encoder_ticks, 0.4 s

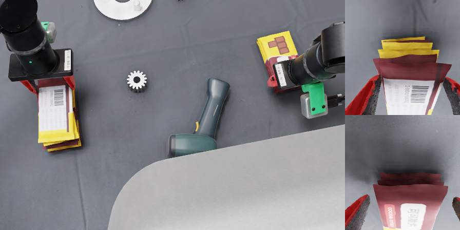R joints 17 132 -58 -36 -80 -103, 398 -250 39, 19 0 -98, -3 100 0, 85. L joints -29 150 -94 4 89 -50, 460 224 85, -18 2 -98, -11 -99 0, 66. Camera 156 57 785, 27 -6 -96, -22 -98 0
2237,3548,1393,1635,1134,872,85,1721,3755,975,2092,3056,1479,66

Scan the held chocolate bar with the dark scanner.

2284,3564,1428,1686,1096,942,86,1678,3729,1088,2154,3029,1299,25
